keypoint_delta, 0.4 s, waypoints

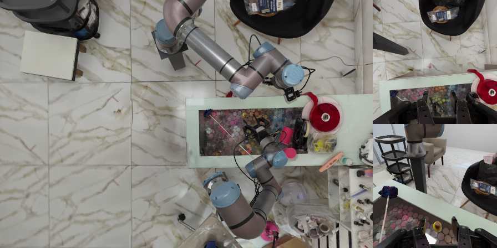R 265 1893 4, -37 67 64, 86 0 51, 51. L 332 1579 160, 0 100 0, 100 0 -7, 43. Camera 1981, -4 100 -1, 100 4 0

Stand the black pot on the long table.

R604451416562529519571536459 L500500500504500500495500501
